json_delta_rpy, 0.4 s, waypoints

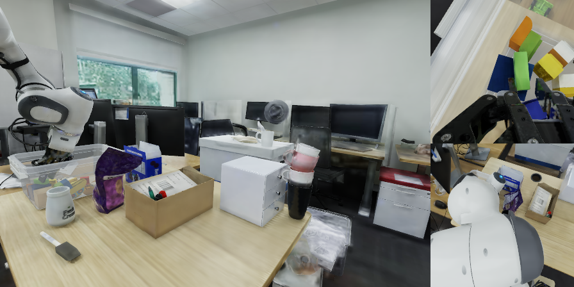R 383 298 80, -21 46 -86, 92 40 -1, 29. Camera 138 -597 360, 81 56 -19, 57 -82 3

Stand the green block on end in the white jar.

{"arm": {"position": {"x": -3.5, "y": 3.6, "z": -6.9}, "rotation": {"roll": -0.1, "pitch": -0.5, "yaw": 1.9}}}
